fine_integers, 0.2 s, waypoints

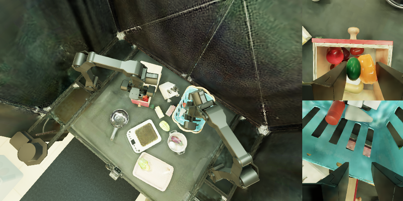R 175 -121 157, 2 35 -94, -90 -41 -17, 25. L 105 153 139, -20 -11 -97, -36 93 -3, 27. Camera -68 -57 971, 22 15 -96, 58 -82 0
17451,-12109,15736,-23913,14973,2482,2486,10515,15255,13851,5336,-28687,1023,2748

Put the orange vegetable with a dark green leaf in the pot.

14759,-11705,17385,-22987,11221,1575,3537,9910,13750,15995,7894,-28069,4086,1675
